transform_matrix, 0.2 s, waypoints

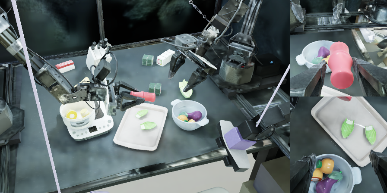R -160 -134 186, -10 61 -78, 95 28 10, 65. L -177 -2 173, -15 -98 -13, -99 14 7, 28. Camera -857 203 744, 74 -24 -62, -31 -95 0
right matrix: -0.282 0.954 -0.102 -0.160 0.739 0.284 0.612 -0.134 0.612 0.097 -0.785 0.186; gripper: 0.065
left matrix: 0.048 -0.988 -0.147 -0.177 -0.140 0.139 -0.980 -0.002 0.989 0.068 -0.132 0.173; gripper: 0.028

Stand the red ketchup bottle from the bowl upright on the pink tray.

right matrix: -0.417 0.898 -0.142 -0.152 0.819 0.439 0.370 -0.180 0.395 0.038 -0.918 0.127; gripper: 0.066
left matrix: -0.015 -0.967 -0.252 -0.172 -0.490 0.227 -0.842 0.004 0.872 0.111 -0.477 0.142; gripper: 0.000
